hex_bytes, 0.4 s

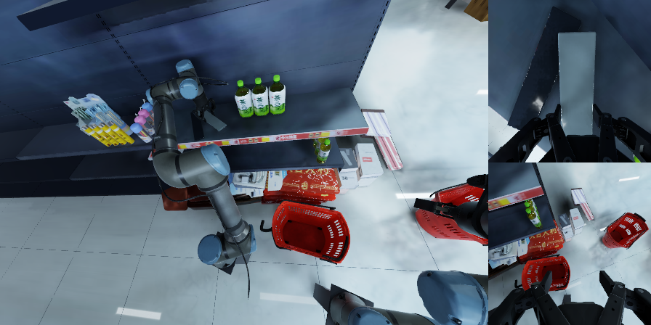R 459 574 134, 18 89 41, 92 0 -40, 88. L -343 653 753, 0 100 -1, 73 1 68, 60. Camera 1596, -16 84 52, 98 19 0

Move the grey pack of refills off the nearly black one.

80080080080080080000373192E8DF8007FD8CB8B3
